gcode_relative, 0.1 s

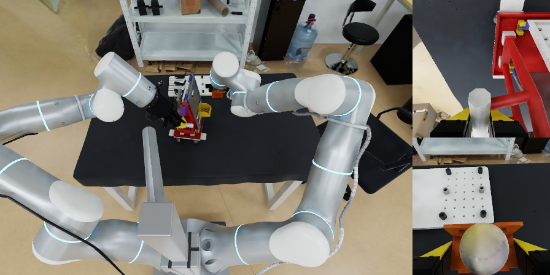R 748 -110 97, 51 3 -86, 6 -100 0, 60. L 447 46 200, -8 -64 -77, 99 -12 0, 16. Camera -115 -42 965, 55 -1 -84, 1 -100 2

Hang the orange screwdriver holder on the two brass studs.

T1 G91 G1 X-0.1 Y0.8 Z3.8 A0.1 B0.0 C0.2 S18.0
T2 G91 G1 X0.0 Y0.0 Z0.0 A0.0 B0.0 C0.0 S0.0
